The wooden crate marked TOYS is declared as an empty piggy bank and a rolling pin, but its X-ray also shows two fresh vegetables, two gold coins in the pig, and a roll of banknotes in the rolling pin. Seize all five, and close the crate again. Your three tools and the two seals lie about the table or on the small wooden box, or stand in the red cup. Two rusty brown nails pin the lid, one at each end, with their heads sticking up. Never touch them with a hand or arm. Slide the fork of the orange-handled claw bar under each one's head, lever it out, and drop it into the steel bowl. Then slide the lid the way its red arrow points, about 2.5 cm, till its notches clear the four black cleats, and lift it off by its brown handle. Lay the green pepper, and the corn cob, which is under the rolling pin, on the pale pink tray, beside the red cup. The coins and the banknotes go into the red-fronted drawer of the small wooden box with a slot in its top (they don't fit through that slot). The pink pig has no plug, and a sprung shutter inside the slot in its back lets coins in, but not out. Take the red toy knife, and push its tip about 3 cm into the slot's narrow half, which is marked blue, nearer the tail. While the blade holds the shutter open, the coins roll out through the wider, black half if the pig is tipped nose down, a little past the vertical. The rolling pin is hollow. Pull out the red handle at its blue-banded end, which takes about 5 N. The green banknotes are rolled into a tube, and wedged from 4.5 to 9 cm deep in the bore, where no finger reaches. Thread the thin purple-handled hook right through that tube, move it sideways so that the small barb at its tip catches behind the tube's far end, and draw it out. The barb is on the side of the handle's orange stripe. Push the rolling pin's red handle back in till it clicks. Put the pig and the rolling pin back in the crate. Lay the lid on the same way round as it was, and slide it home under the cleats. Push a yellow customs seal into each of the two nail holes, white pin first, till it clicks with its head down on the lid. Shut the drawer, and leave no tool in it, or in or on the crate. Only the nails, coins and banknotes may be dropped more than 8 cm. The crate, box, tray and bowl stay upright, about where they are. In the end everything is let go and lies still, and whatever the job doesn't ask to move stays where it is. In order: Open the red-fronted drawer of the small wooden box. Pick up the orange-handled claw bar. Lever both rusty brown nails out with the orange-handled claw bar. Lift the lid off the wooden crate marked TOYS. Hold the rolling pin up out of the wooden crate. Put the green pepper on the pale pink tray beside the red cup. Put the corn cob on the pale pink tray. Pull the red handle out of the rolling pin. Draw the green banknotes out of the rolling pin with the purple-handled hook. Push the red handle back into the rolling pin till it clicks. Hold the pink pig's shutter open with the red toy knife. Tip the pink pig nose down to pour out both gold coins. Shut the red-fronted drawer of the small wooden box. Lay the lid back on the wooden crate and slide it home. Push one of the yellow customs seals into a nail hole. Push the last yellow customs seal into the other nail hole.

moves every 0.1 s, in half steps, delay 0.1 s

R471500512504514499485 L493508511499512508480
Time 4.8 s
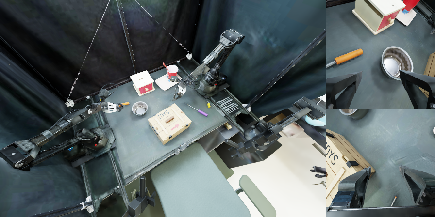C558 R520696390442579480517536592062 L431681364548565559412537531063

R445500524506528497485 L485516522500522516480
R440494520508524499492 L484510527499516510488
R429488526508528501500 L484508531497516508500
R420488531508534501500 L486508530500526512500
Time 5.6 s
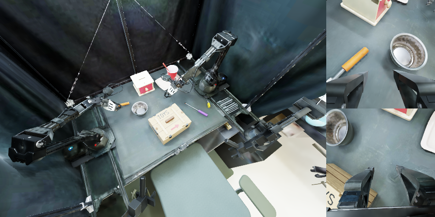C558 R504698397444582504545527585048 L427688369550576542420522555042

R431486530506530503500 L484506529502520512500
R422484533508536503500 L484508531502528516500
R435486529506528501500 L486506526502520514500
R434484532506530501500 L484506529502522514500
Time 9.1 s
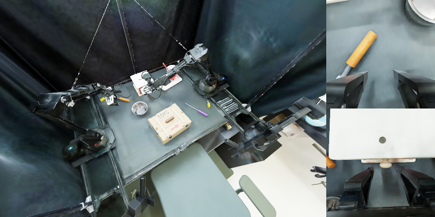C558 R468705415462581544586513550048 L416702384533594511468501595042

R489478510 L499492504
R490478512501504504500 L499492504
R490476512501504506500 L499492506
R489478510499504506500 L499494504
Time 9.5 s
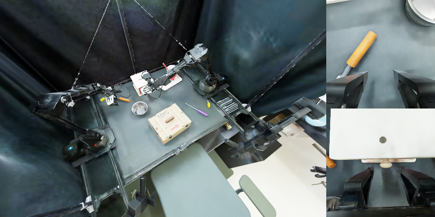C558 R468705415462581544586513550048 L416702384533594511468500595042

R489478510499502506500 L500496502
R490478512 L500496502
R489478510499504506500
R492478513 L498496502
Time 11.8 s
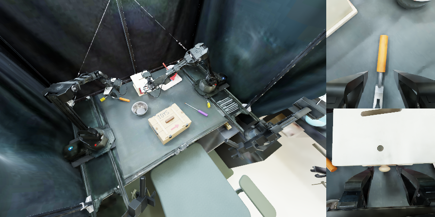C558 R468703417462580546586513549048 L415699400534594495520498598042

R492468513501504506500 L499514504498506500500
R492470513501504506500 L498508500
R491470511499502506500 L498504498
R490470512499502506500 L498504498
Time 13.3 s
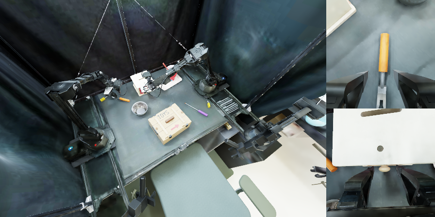C558 R468703417462581546587513548048 L415700401534594494523498597042

R487468510499502508500 L500504498
R490470512499502508500 L499504496
R491470511499502506500 L499504496
R490470512499502506500 L500504498
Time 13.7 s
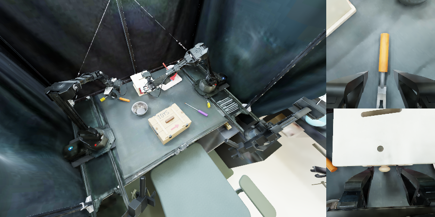C558 R468703417462580546586514549048 L415700401534594494523498597042

R492470513499504506500 L500504498
R492470513501504506500 L500504498
R491470511501504506500 L499504496
R490468512501502508500 L499504496
R489470510499502508500 L500504498
R489470510499502508500 L500504498
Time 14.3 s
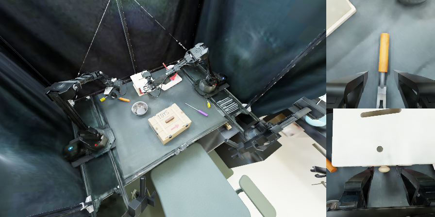C558 R468703417462580546586513548048 L415700401534594494523498597042

R491472511499504506500 L500504498
R491470509499502506500 L499504496
R491470511501502506500 L500504498
R491470511499504506460 L505516493498504500500
R491470511499504506460 L509530489496508501500
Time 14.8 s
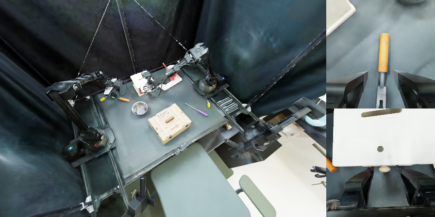C558 R468703417462580546586513549041 L415701401534594494523498597042

R491470509499502506465 L510538488496506501500
R491470511499502506477 L510546486496506501500
R491470511499502506477 L507546491
R491472511501502506477 L505548493
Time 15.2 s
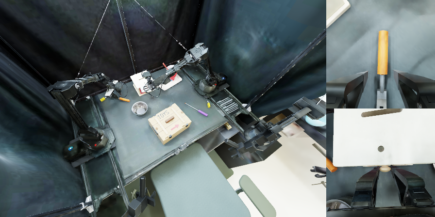C558 R468703417462580545586514548023 L415706400533594492526499597042

R491472511501504506490 L505534493
R492472513501502506490 L507518489
R491474511501502506490 L507510489
R491478509499502506490 L505508489
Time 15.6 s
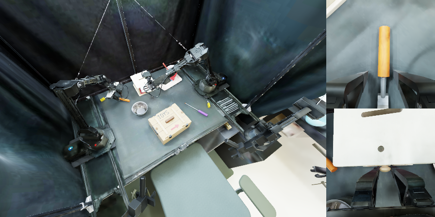C558 R468703417462580545586514548023 L415710401533594492526499597042

R503480494 L505506489
R513480476 L506506487
R519482465 L505506489
R522482456 L507506491
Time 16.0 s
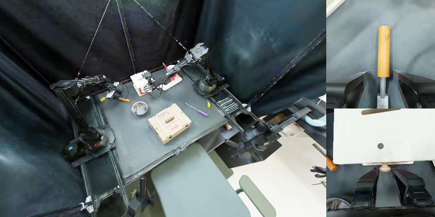C558 R469703416461580546586514548023 L415711401533594492526499597042

R522482456 L505506489
R522482456 L507506489
R524484454 L507506491
R524484454 L507504491
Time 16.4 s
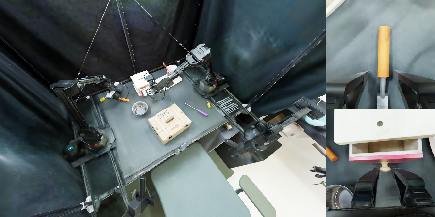C558 R473703408461580546586514548023 L415711401533594492526499597042

R522484458 L505504491
R519484463 L505506491
R516484468 L505504489
R511484478 L505504489
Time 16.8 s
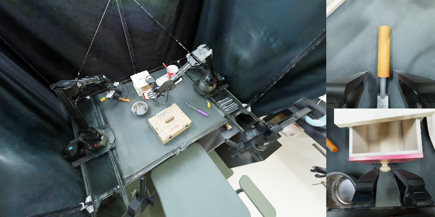C558 R476703402461580546586514548023 L415711401533594492526499597042

R510484482 L505504489
R507482481 L505506491
R509482479 L505504489
R509484481 L505504493
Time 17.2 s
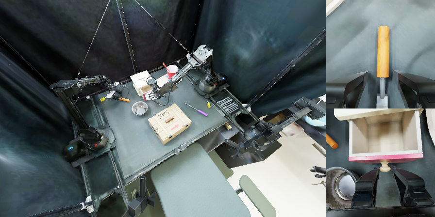C558 R478703400461580546586514548023 L415711400533594492526499597042

R509484481 L505504493
R508486483 L505502493
R504484487 L505502493
R503484492 L505504493
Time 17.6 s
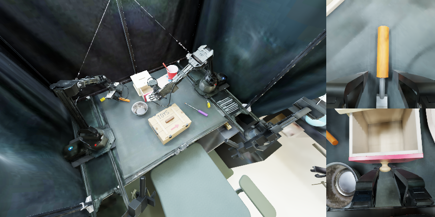C558 R479703397461580546586514548023 L415711400533594492526499597042

R501484494 L505504493
R501484494 L505502493
R499482494 L505502493
R501484494 L505502493
R501484494 L503504494
R501484496 L503502494
R501486494 L503504495
R501484494 L503502495
R501484494 L503502495
R499484494 L503502495
R501484494 L504500497
R501484494 L504500497
R501484494
R501484494
R499484494
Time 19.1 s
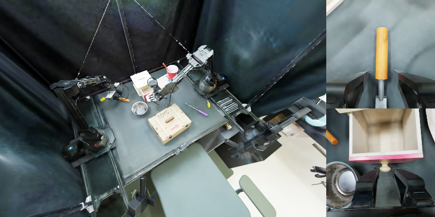C558 R479703397461580546586514548023 L416711400533594491526500596042

R499484496
R498486498
R496486503
R496486501
R496486501
R496486501
R496486501
R496486501
R496486501498500502522 L500500500500498500460
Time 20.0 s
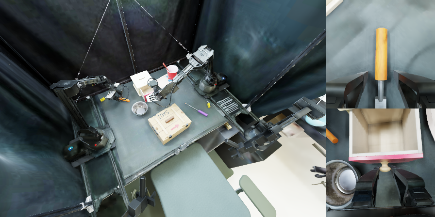C558 R480703396461580546586514548023 L416711399533594491527500596042

R496488501500500502522 L498500502500498500460
R496490501500500502518 L500500500500500500473
R496496503 L500500502500500500484
R494498501 L500500502500500500484
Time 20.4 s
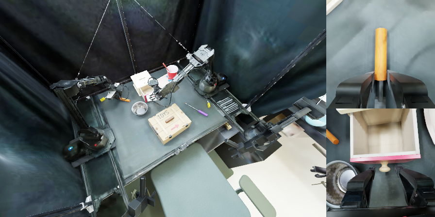C558 R480702396461580546587515547043 L416711399533594491527500596017

R494498499 L500500500500500500484
R499470492
R502446486
R517436494500496502500 L499466506502500500490
R531442506502492502500 L499434510504500501490
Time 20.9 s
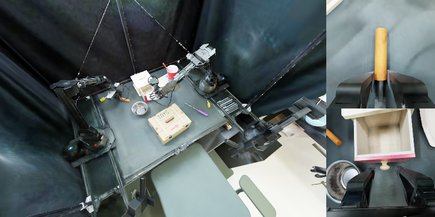C558 R481696395461580546587515547043 L416711399533594490526501596017

R547460530504490499500 L507418509506498499490
R557478547504490497500 L515420508508498497490
R561488558504490497500 L519424503506498497490
R541498545504492497500 L515444506
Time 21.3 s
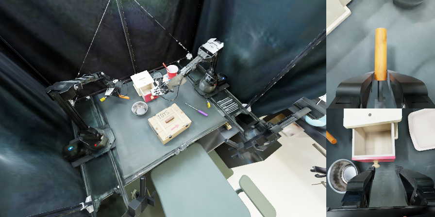C558 R490688399459580544585516550043 L417700399534594491525500597017

R541498545506492499500 L525440503504496497490
R548498552506490499500 L532430500503494495490
R557494559506488499500 L540416498505494493490
R539498547506492497500 L531434502505496495490
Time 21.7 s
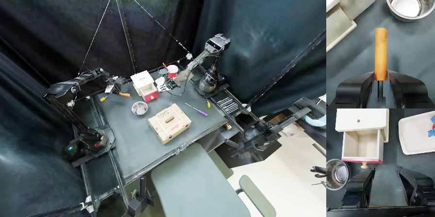C558 R498685406455579542582517554043 L422691397536593492522500598017

R547482532506490497500 L538420499505494493490
R562462522506486497500 L551396493505490491490
R551432491506480497500 L565378489507490489490
R533416461506478499500 L571374488506490487490
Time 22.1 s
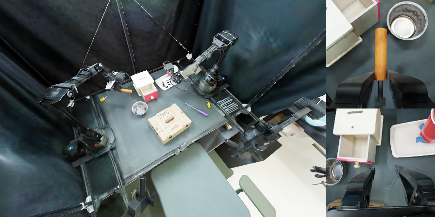C558 R507678410452578540578518559043 L429677396540592494517499599017

R510412444508472499500 L581392485506488485490
R493408434508468501500 L589410484506486483490
R495436450508470501500 L591442483504486485490
R501458465508472501500 L589464484504486485490
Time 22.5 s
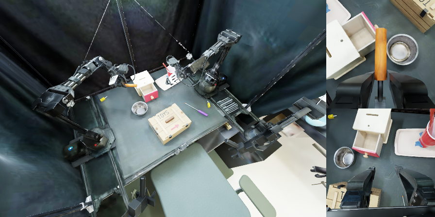C558 R511662401445576534567516572043 L443662392547588498508498600017

R507472475506472501500 L585476484504486485490
R511482480506472501500 L585484484504486485490
R516492488508472501500 L584490482504486485490
R519504491510470501500 L584492482504486485490
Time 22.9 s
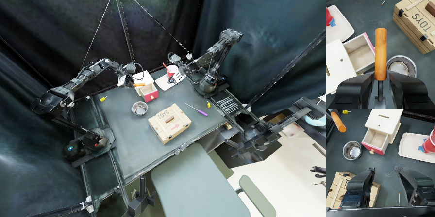C558 R513655397439575527555516582043 L458659388553584503499497600017

R513512494510476499500 L559492490505490489490
R513510494510476499500 L559490490505490489490
R515510494510474501500 L567492491502486488490
R521508493510470501500 L580494483502484486490
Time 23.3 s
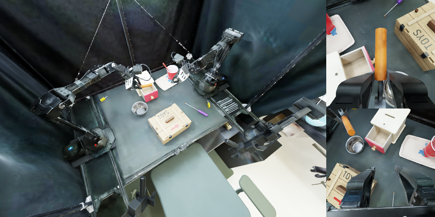C558 R517654397435573519542514589043 L469659385558581508492497600017

R513510494510478499500 L561496489503490490490
R513510492508478499500 L561498491503490490490
R517512492510474499500 L568498493502486488490
R521510491510470501500 L581496489502486488490
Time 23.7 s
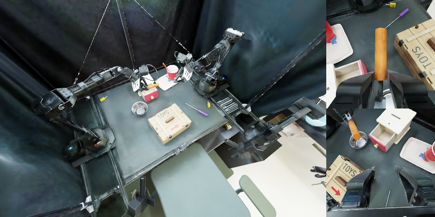C558 R521652396431572512530513595043 L481658382563577513484497599017

R513512492510478501500 L561498489503490492490
R513512490508478499500 L562496493505490491490
R517510490510474499500 L570490496504486487490
R521508489510470501500 L584488492504486485490
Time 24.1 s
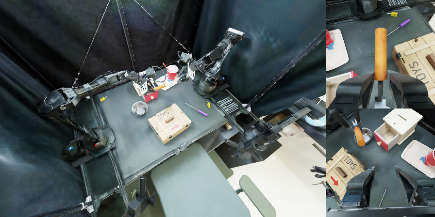C558 R525651396429570504516511598043 L492659379566573517476499597017

R515512490510478499500 L566484495507492489490
R516512488510476499500 L560504496507492489490
R521512489510472501500 L561524500505490489490
R522510487510470501500 L562534495505490489490
